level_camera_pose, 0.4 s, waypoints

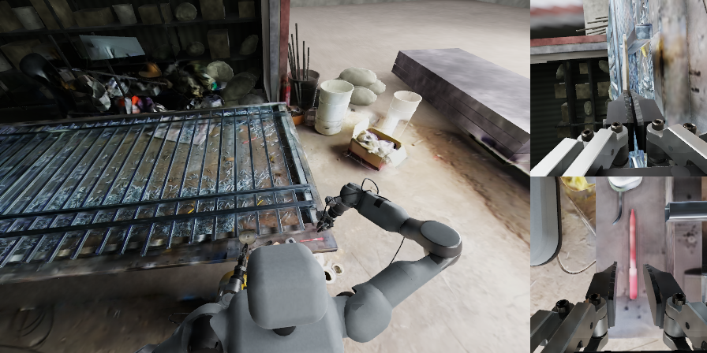R 254 1017 590, -34 94 -3, -9 0 100, 24. L -134 1057 526, 16 8 98, -1 100 -8, 2. Camera 1153, -2 71 70, 100 3 0
R563754397466594497491500600024 L467764381516508598499600492002

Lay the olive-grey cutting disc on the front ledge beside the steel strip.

R563754398466594497491500600025 L454764371507507600499600493000
